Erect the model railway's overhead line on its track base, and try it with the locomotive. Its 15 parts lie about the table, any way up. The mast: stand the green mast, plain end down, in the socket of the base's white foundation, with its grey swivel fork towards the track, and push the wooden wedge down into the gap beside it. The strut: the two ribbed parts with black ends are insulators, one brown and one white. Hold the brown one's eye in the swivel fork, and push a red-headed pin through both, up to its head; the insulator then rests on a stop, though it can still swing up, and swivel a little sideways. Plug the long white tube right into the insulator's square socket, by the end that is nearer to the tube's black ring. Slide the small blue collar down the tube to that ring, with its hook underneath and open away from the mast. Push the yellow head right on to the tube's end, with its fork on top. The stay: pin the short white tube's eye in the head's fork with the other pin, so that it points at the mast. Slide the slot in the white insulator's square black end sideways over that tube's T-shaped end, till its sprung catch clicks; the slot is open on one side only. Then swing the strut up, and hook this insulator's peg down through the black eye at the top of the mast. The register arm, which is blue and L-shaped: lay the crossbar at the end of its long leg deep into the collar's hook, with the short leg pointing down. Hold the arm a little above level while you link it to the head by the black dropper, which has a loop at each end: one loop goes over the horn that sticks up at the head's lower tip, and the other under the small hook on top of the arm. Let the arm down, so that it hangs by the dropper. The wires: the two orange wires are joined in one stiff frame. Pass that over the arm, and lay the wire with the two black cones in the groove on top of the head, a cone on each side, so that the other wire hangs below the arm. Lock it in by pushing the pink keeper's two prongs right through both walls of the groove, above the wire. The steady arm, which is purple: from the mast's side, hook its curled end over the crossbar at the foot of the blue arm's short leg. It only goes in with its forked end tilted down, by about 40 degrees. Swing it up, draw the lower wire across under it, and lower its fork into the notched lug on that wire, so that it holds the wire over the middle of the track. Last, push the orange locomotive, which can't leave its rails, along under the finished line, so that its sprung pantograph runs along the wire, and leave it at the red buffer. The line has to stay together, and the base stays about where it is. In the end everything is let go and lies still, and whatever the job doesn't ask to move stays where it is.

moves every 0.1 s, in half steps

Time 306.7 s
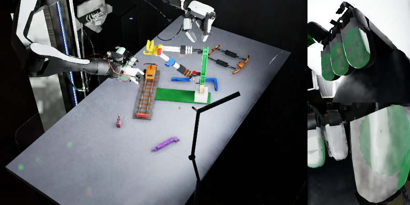C545 R477745540523597506524501403012 L544705548489556418592474470023

R483496544502482496500
R479498550502480496500
R487492544504486498500
R499504528502492496500
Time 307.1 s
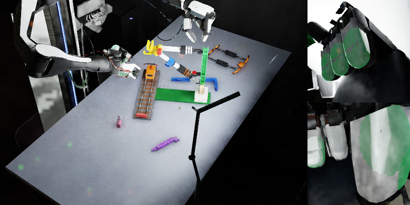C545 R471747549522597509536501407012 L544705548489556418592474470023

R508514515499496494500
R511516509500498496500
R515510506502498496500
R518508502501500494500
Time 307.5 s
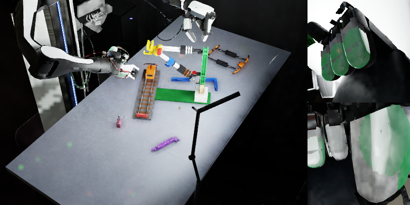C545 R469751552521597510540501408012 L544705548489556418592474470023

R518506500499502494500
R518504498499502494500
R520502500
R520502498499502494500
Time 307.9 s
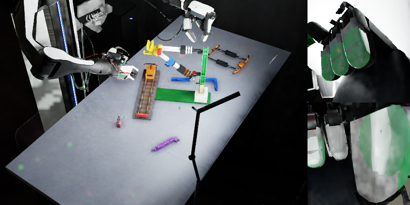C545 R467754554521597510541500409012 L544705548489556418592474470023

R520500498
R524496495
R523492491
R525490489
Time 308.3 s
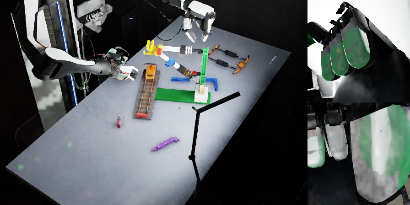C545 R467755555521597509542500409012 L544705548489556418592474470023

R525488489
R525488489
R523490489
R517494492
R511494493
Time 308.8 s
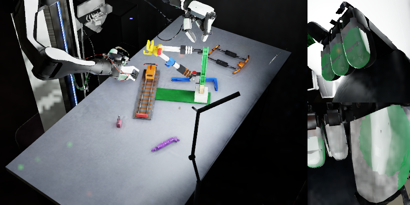C545 R469755554522597509541499409012 L544705548489556418592474470024

R508496495
hold
hold
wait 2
R502506502500498500500
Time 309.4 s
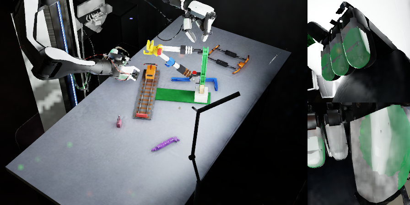C545 R470755553523597509541499409012 L544705548489556418592474470024

R502512502
R502514500502496500500
R502514504
R500518502
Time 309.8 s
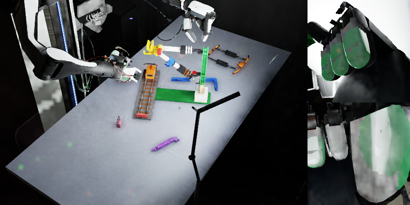C545 R471756553524596510542499409012 L544705548489556418592474470024

R502518502
R498512504
R498506504
R496502504
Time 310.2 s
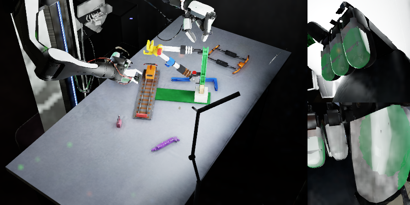C545 R472758553524597510542499409012 L544705548489556418592474470024

R498502504
R498502502
R498502502
R496502502
hold
R498500502500498500525
R498500500500498500525
R498500500500498502517
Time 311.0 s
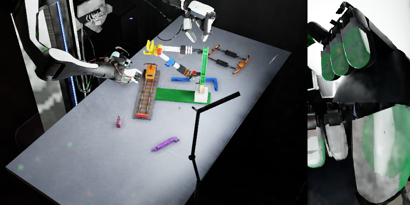C545 R471758554524597511543500410021 L544705548489556418592474470024

R502500498500500500510
R504502496498502500507
R502502496498502500506
R502502496498500500505
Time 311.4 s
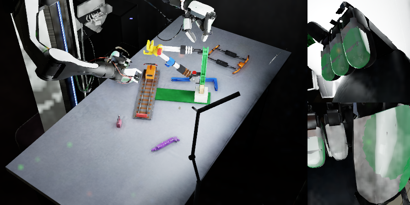C545 R471758554523597512543500410025 L544705548489556418592474470024

R502502496498500500505
R502502496498500500505
hold
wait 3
L502504504516506496500
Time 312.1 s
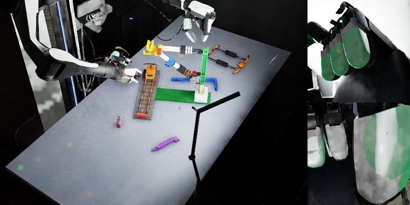C545 R471758554523597511544500410026 L544706549489559420591474468024

L503508508530512495500
L500504504528518497500
L496504502526522499500
L497510506526528499500
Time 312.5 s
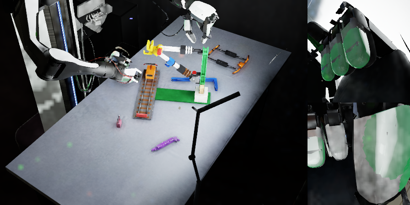C545 R471758554523597511544500410026 L544708550482576438584479450024

L497510506520528502500
L504520516520530502500
L506526519520530502500
L512540533522532502500
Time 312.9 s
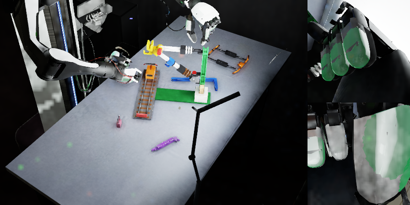C545 R471758554523597511544500410026 L544712554472585455572488432024

L512550537525532505500
L517560544525530505500
L521562546525528503500
L511546529513518507500
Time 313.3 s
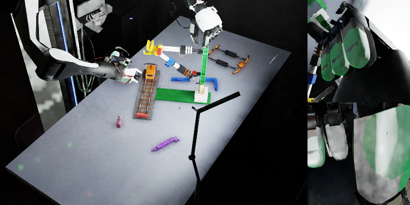C545 R471758554523597511544500410026 L548722563464590476557501418024

L506548515511522507500
L505556512514532502500
L504562498512540497500
L500558482508540495500
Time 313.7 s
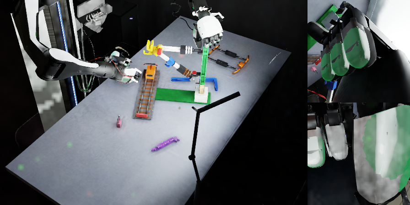C545 R471758554523597511544500410026 L551731566463593492539507408024

L492556461502540496500
L489554451499540492500
L481552440495538492500
L477548440495536494500
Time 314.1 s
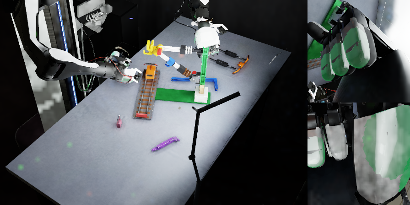C545 R471758554523597511544500410026 L551739558470595500515504401024

L479538452496526496500
L482536466498516498500
L484536478498510498500
L488534483498508498500
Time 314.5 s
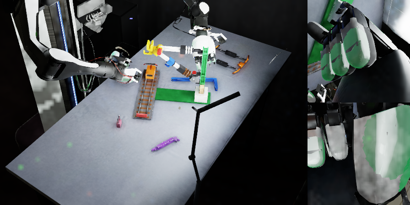C545 R471758554523597511544500410026 L549745552473596501504502400024

L489528487498508500500
L491522489500506500500
L491520489500506500500
L493518491
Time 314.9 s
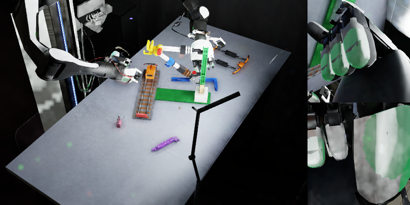C545 R471758554523597511544500410026 L548749550474597501500501400024

L493518493498504500500
L493518493498504498500
L493514495
L494508497
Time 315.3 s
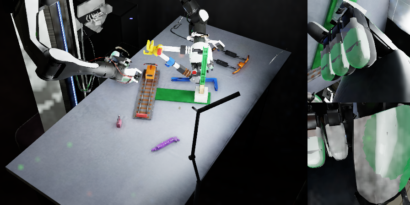C545 R471758554523597511544500410026 L547751549475597500498500400024

L498504500
hold
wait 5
L498512500
L498520502
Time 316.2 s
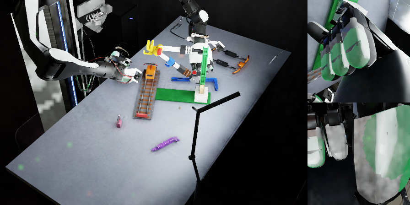C545 R471758554523597511544500410026 L547752549475597500498500400024

L496524502
L494522501
L496520498
L496516498
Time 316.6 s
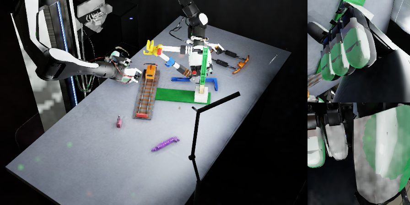C545 R471758554523597511544500410026 L547756550475597501498500400024

L496514498
L496514498
L496512498
L498508498
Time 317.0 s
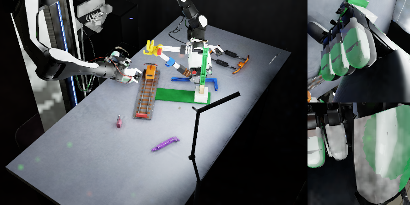C545 R471758554523597511544500410026 L546758550475597501498500400024

hold
hold
hold
hold
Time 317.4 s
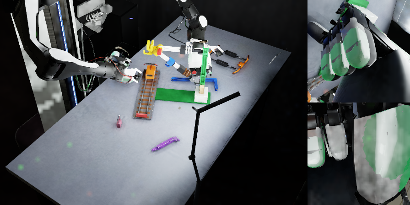C545 R471758554523597511544500410026 L546758549475597501498500400024

L498502500500500500474
L498506500500500500474
L500508500500500500484
L500508500500502500494
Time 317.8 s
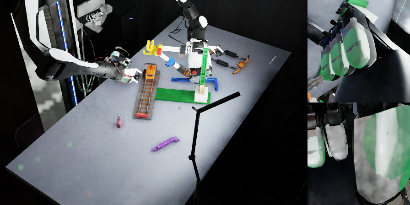C545 R471758554523597511544500410026 L546759549475597500498499400011

L498506500500502500494
L496506500502500500494
L496506502
L498506502
L498506502
L498506502
L498506502
L498504502
L498504502
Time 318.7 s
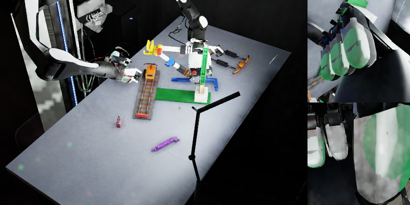C545 R471758554523597511544500410026 L547759549475597499498499400010

L498504502
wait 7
R498480500500500500510 L500480500
R496460498500500498510 L500456500
R489436493499494486509 L492424519497494508494
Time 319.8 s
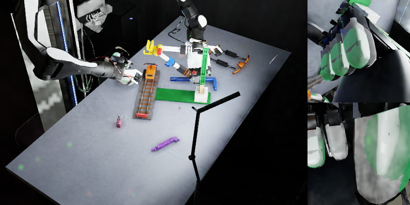C545 R472756549525597505541495409030 L544757550473596503498503400010

R476418501500486478506 L487398534490488515494
R466428506499480474505 L492400553486480518494
R464448504497478472505 L495412565486474520494
R471466509498484480505 L498436555492480515494
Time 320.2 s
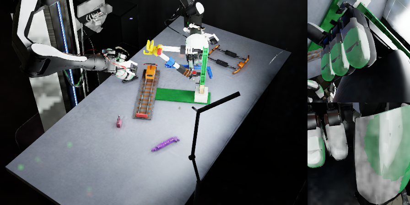C545 R470746546542591503547481414032 L539745558460592495510498400010

R469468511498484478500 L491440545492480515494
R469464511497478472500 L482434538486474520494
R465462508495476470500 L469432533487470526494
R464464506493478471500 L475430531488468523494
